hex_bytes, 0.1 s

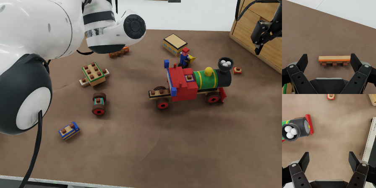R 367 452 494, 1 100 0, 100 -1 -4, 80. L -136 603 764, -30 67 68, 93 4 37, 88. Camera 703, -3 79 61, 100 4 0

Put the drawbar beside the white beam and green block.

8008008008008008001717D87FE82280780D7F1000
